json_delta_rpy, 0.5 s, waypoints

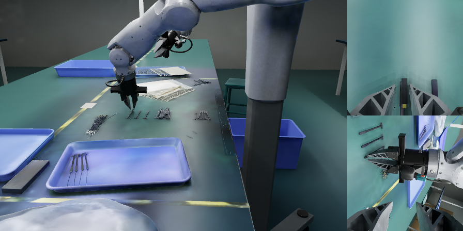R 409 -288 213, 41 82 -41, -1 45 89, 22. L 487 -118 17, 0 -34 -94, -100 0 0, 13. Camera 221 1009 398, 8 -94 -34, -100 -8 -1

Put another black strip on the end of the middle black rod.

{"right": {"position": {"x": 0.0, "y": 0.0, "z": 0.1}, "rotation": {"roll": 0.4, "pitch": -0.6, "yaw": -0.1}, "grip": 0.27}, "left": {"position": {"x": -1.7, "y": 0.6, "z": 18.0}, "rotation": {"roll": -0.2, "pitch": 0.1, "yaw": 0.4}, "grip": 0.14}}
